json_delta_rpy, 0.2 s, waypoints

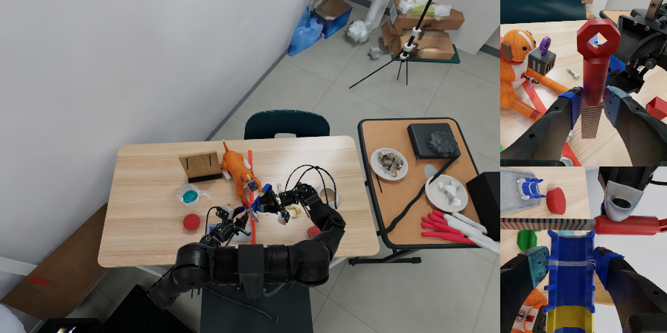R 265 -21 166, -17 95 -25, 14 28 95, 38. L 247 18 197, 73 -65 -22, -58 -76 30, 17. Camera -122 -6 1276, 46 1 -89, -2 -100 -1

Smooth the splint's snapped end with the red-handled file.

{"right": {"position": {"x": -0.5, "y": 0.6, "z": -0.8}, "rotation": {"roll": 0.0, "pitch": -0.1, "yaw": 0.0}, "grip": 0.00}, "left": {"position": {"x": 5.7, "y": -2.1, "z": -0.5}, "rotation": {"roll": -1.1, "pitch": -2.0, "yaw": 0.5}, "grip": 0.00}}
